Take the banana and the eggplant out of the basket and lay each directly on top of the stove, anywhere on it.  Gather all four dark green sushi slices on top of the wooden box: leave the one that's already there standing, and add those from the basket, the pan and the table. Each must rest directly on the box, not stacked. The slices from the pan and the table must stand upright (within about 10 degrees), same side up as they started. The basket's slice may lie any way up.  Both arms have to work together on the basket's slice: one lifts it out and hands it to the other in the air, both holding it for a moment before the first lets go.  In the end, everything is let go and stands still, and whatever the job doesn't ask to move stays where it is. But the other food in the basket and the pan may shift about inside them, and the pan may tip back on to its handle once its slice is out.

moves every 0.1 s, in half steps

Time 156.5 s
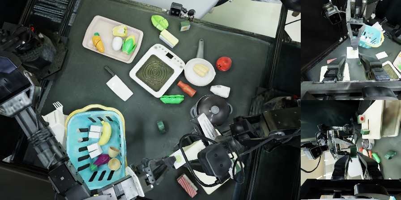C581 R513629234589530534471595493020 L515631233428559464451494587036

hold
hold
hold
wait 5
R500502500500500500522
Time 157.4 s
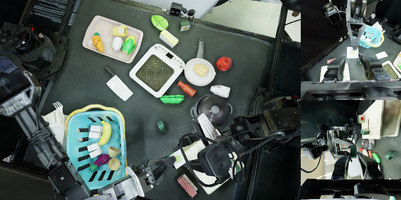C581 R513629234589530534470595493023 L515631233428559464451494587036

R500502500500500500522
R500498500500500500515
L500504500
hold
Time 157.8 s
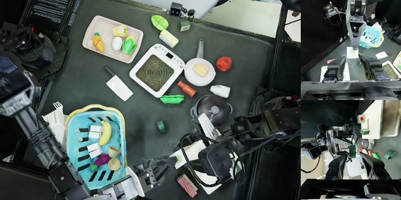C581 R512629234589530534470595493040 L515631233427559464452494587036

L500504500
hold
R491498504
R482494506
R462488513
R445482515
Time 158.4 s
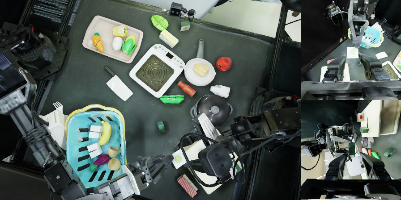C581 R509628235589531534470595493040 L515631233427559464452494587036

R439482522498506508500
R441490529500510518500
R446500536498514526500 L505506495499508498490
R447510540499516531500 L511510490499516496490
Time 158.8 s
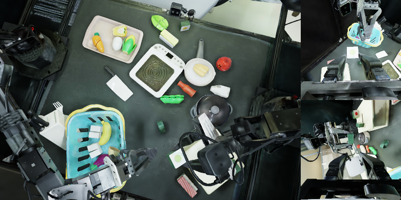C581 R499626240587540529459591495040 L515631233427559466455495589036

R442522533499516529500 L523514481499526496490
R440532524500514527500 L530518479501528494490
R458528512500508516500 L525512483505520497490
R466528506501512521500 L524512485507522498490
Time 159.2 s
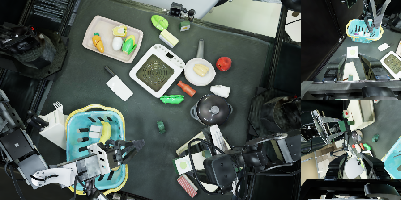C581 R491629244583552522447585498040 L519633229424561477472501596036

R468530506501516527500 L531518485505532495490
R464530505500518533500 L536522480506536493490
R461534507500518535500 L536522478508536492490
R459538508500516535500 L531522483508538492490
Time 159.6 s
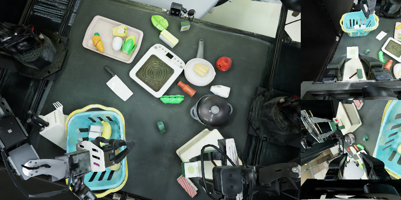C581 R484632243574567512432574506040 L526637224425566494497504600036

R458540510500516535500 L529514482506540493490
R456544510502516535500 L528512480503542495490
R454546509499516537500 L530510479503542495490
R451548508501516537500 L530510479501542494490
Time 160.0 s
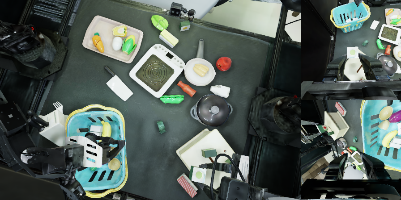C581 R475638244559580504420558515040 L531641220430570514523504597036

R451548508499516537500 L530510479502542492490
R449548508499514537500 L530510479500542492490
R449550506499514537500 L532512479500544492490
R449548506502514535500 L532512477500542492490
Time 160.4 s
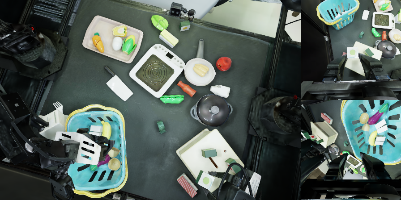C581 R466644243542591498412541525040 L537644215441575530549504587036

R452546509502514533500 L530508481500540494490
R465538508502510525500 L520504486501528496490
R471534507501506523500 L517502490500524498490
R475530508501506521500 L515500491500522498490
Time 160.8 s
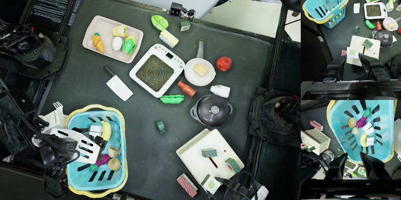C581 R460648243528596496409528532040 L541646212450577539564502577036

R475530508501506519500 L514500493500520498490
R482526508502504517500 L512498495500516498490
R484524508501502515500 L509496496500514500490
R490522508501500511500 L506496500500510500490
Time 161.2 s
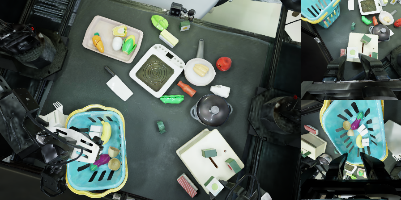C581 R457650243521598495409522535040 L544647210456579543571501570036

R490522508501500511500 L504496499500510500490
R488522507501502511500 L507496498500510500490
R485526509503502513500 L509498496502512500490
R489522510501502511500 L507496498502510500490
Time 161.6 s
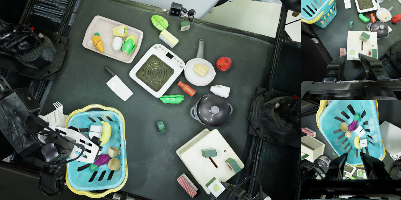C581 R455651243517598494409518537040 L545648209460579546576501565036

R494520509502500509500 L502492500
R498518508502498507500 L499492504
R498516508 L499492506
R500516506 L499492506
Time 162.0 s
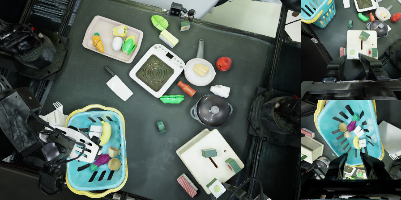C581 R454651244516599494409517538040 L545648209461579546576500564036

R502516507 L499492506
R499516506 L499492504
R499514504 L499494504
R500512502 L500494502
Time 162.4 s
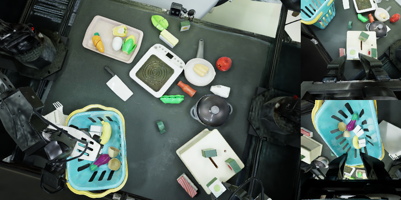C581 R454653244514599495408515537040 L545648209461579547577500564036

R500506500 L500496500
R500504500 L500496500
hold
hold
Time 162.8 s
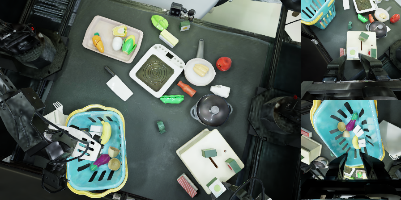C581 R454653244514599495408515537040 L545648209460579547577500564036

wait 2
R502514500500496500500 L500510502
R504528501500490500500 L501520504
R509552504500482502500 L502540509
R513568505501476502500 L505556514
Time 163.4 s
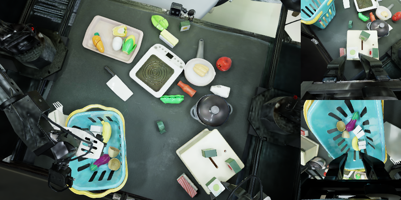C581 R455660245513599496406514531040 L545650209459579546577502564036

R517578506501472502500 L503556513
R515578506501472502500 L503550511
R513574505501476502500 L503544511
R511566505500478502500 L504538509
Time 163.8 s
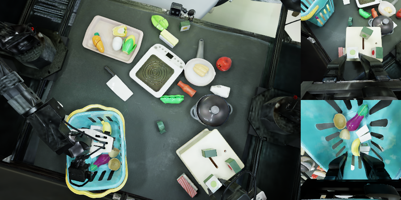C581 R457673245512599499402512516040 L545657210459579545577503564036

R509552504500486500500 L502528509
R506536501500494500500 L502520509
R500522502 L503516511
R495514503 L503516511
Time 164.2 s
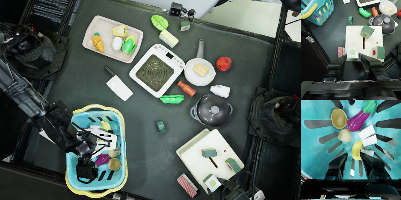C581 R458679246512599500401512512040 L545658210459579545576503564036

R489512501 L501516511
R487512501 L502514509
R489514501 L502510507503500497514
R490516498 L501506504502500499514
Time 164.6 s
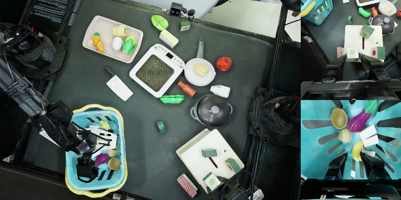C581 R458680246512599499401513512040 L546659210460579546576501565043

R490518500 L501504502500500498510
R491520502
R498520500502498500500 L500488502
R504520499502498499500 L500476502
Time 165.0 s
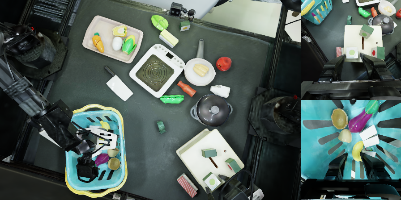C581 R458681246513599498402513511041 L546660211460579547576500565049

R513520499500500490500 L498446508
R519522499500500482500 L496420509
R513520499501500486500 L494434507495502503500
R504512499500500492500 L492446525493506502500
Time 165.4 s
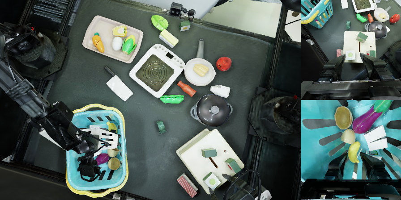C581 R461683246521598498403521511041 L546651213461579548577499564049

R496514501 L492450541490506500500
R494510500 L489448561490508500500
R492508500 L491454570492508498500
R492508500 L494466575494506499500
